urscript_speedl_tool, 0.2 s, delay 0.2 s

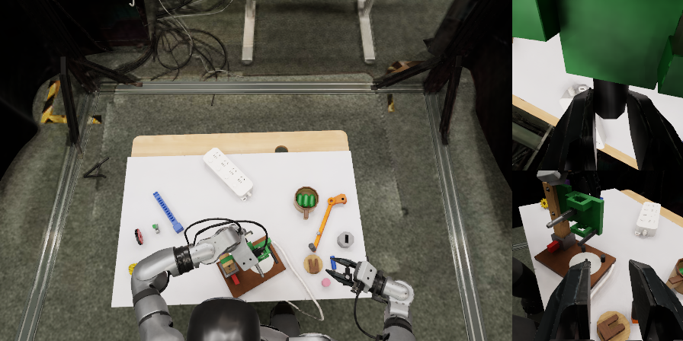R 194 977 133, -88 24 42, 43 0 90, 27. L -54 1029 226, 13 95 27, -84 25 -48, 22. Camera 1196, -1 92 38, 100 1 0

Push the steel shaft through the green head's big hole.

speedl(in_tool([0.000, 0.000, 0.000, 0.00, 0.00, 0.00]), a=5) # right
rq_move(167) # right
speedl(in_tool([-0.004, 0.003, 0.000, 0.00, 0.00, 0.00]), a=5) # left
rq_move(255) # left
